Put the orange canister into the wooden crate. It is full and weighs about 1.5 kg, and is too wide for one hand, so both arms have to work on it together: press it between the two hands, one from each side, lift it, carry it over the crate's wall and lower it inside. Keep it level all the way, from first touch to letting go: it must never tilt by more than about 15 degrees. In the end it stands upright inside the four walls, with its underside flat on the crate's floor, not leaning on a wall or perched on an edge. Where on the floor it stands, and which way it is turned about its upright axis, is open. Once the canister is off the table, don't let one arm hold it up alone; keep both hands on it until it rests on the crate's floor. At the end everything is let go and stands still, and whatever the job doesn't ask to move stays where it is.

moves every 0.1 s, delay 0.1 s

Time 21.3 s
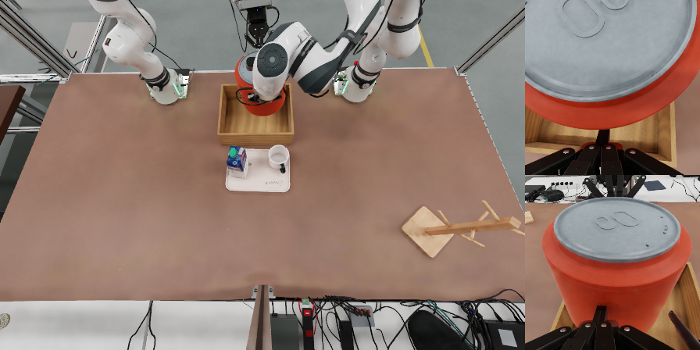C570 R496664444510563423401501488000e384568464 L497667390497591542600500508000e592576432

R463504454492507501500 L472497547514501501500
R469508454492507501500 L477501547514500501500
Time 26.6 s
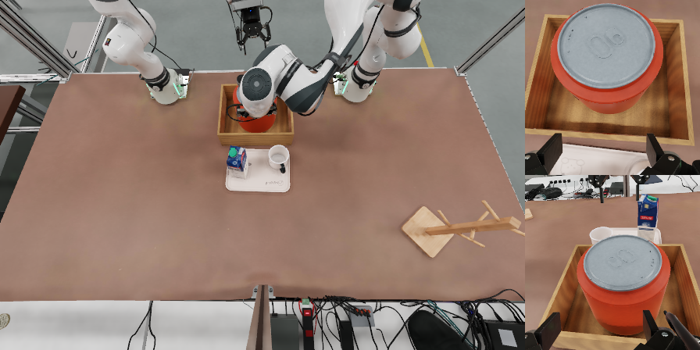C570 R490670454510563423401504490088e384568465 L491673379499591542600499506088e584584424

R491499495 L501494502
R493497496 L500496502
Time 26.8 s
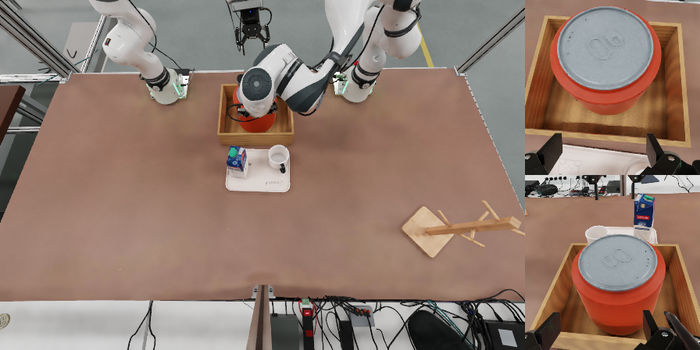C570 R489670454508564423400501491088e384568465 L492672379499590543600497507088e584584424

R495497498 L499498501
R497498499
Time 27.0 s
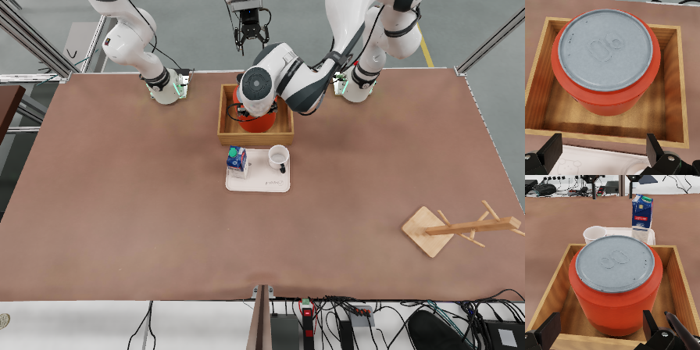C570 R488670453507564423400500491088e383568466 L492671380499590543600497508088e584584424

hold
hold
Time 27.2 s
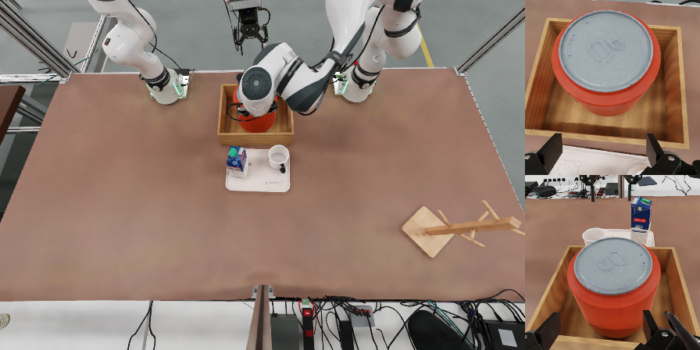C570 R487669453508563423400501491088e382567466 L492671380499590544600497508088e584584424

R503502501
R503502501
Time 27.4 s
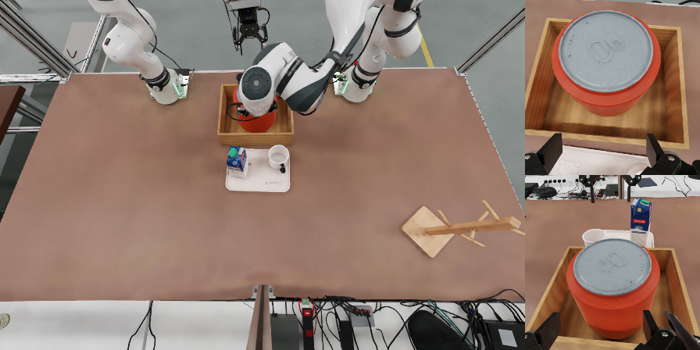C570 R487669453508563422400501491088e382567466 L492671380499590544600497508088e584584424

R503502501
R502502501
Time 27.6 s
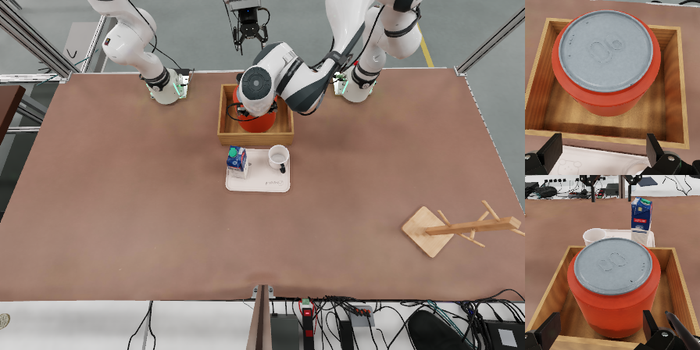C570 R487669453508563423400501490088e382567466 L492671380499590544600497508088e584584424

R502502501
R501501501
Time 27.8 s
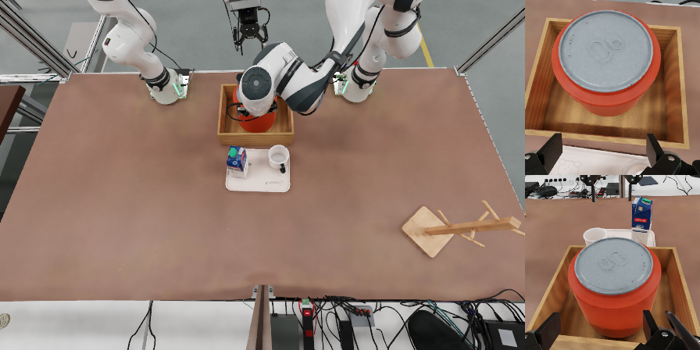C570 R487669453508563423400501490088e382567466 L492671380499590544600497507088e584584424

R501501500
hold
